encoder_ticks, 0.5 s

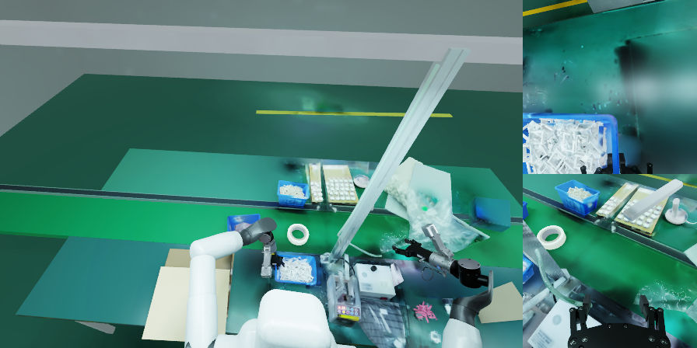R joints -2 69 25 -74 27 33 69, 459 -532 279, 68 40 -61, 50 -86 -1, 71. L joints -89 13 121 -65 -5 -45 -49, 405 15 60, -26 -24 -94, 0 97 -24, 10. Camera -56 70 1248, 68 4 -73, 7 -100 1
2025,2831,2332,1203,2358,2426,2835,71,1039,2197,3424,1309,1993,1531,1488,10

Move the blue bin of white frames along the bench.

2025,2831,2332,1203,2358,2426,2835,71,970,2307,3431,1115,2004,1577,1477,0
